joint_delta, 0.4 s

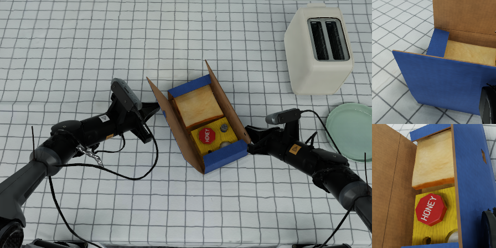R joints 7 77 -27 -77 -32 86, 297 -147 118, 59 59 -55, 40 -81 -43, 0. L joints -12 86 -41 79 -36 -57, 341 89 155, 54 -71 -46, -79 -61 0, 0. Camera -2 7 857, 39 1 -92, 1 -100 0

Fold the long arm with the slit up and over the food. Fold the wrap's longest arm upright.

R687562518898561235500 L450557444443476545500
